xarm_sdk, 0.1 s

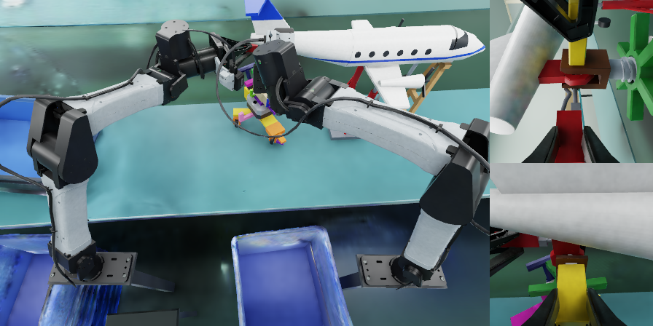R 437 -60 285, 94 7 -34, 6 -100 -3, 20. L 492 1 288, 43 -90 -5, -1 4 -100, 17. Camera -85 -3 714, 49 1 -87, 1 -100 -1
right.set_servo_cartesian([437.2, -60.1, 284.9, -175.6, -70.3, -0.5])
right.set_gripper_position(173)
left.set_servo_cartesian([491.9, 1.4, 287.9, -92.6, 0.3, -154.4])
left.set_gripper_position(150)

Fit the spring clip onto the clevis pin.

right.set_servo_cartesian([437.3, -60.0, 284.8, -175.7, -70.3, -0.4])
right.set_gripper_position(148)
left.set_servo_cartesian([491.7, -2.6, 288.8, -92.8, 0.9, -154.1])
left.set_gripper_position(21)
